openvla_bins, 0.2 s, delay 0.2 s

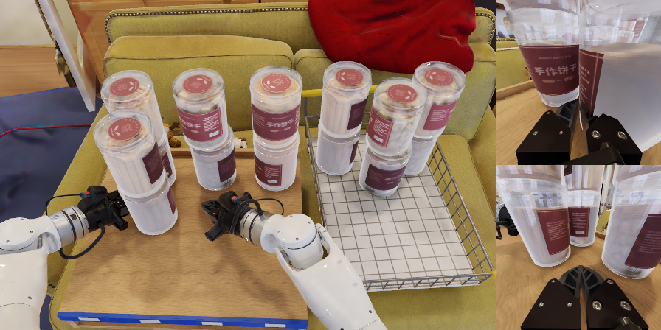R -104 107 1001, -72 -19 66, 62 -61 49, 0. L -279 82 1031, 69 -29 67, 70 52 -49, 0. Camera 966, -4 -65 -76

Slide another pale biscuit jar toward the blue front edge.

128 128 128 128 128 128 0 147 136 120 129 129 129 1
